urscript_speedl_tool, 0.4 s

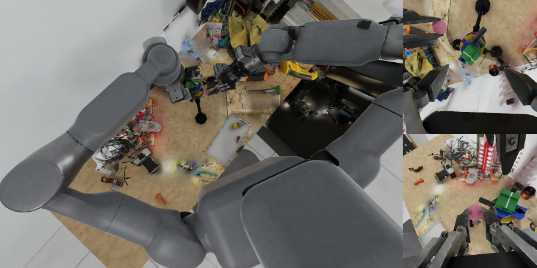R 31 794 262, -64 73 -26, -29 8 95, 22. L -56 764 284, 14 97 20, -94 20 -29, 87. Camera 1094, 0 99 12, 100 0 0

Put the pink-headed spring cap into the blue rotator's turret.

speedl(in_tool([0.021, 0.119, 0.002, 0.14, 0.46, -0.14]), a=5) # right
rq_move(255) # right
speedl(in_tool([0.000, 0.000, 0.000, 0.00, 0.00, 0.00]), a=5) # left
rq_move(1) # left
